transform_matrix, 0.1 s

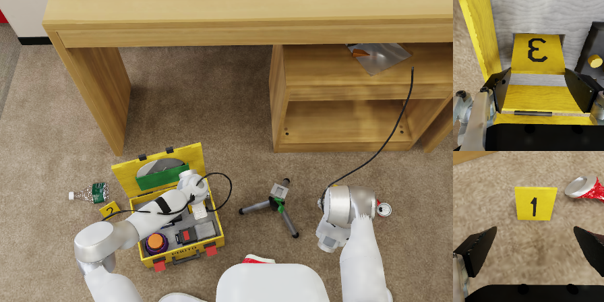R 554 -356 84, 63 -30 -72, -43 -90 0, 89. L 548 190 124, 27 7 -96, -28 96 -1, 65. Camera -8 50 1581, 47 1 -88, 0 -100 -1
right matrix: 0.652 -0.428 0.626 0.554 -0.308 -0.904 -0.298 -0.356 0.693 0.001 -0.721 0.084; gripper: 0.089
left matrix: -0.922 -0.279 0.270 0.548 -0.270 0.960 0.071 0.190 -0.279 -0.008 -0.960 0.124; gripper: 0.065

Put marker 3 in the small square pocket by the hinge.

right matrix: 0.651 -0.428 0.627 0.554 -0.308 -0.904 -0.297 -0.356 0.693 0.001 -0.721 0.084; gripper: 0.090
left matrix: -0.923 -0.278 0.267 0.547 -0.269 0.961 0.069 0.189 -0.275 -0.008 -0.961 0.116; gripper: 0.043
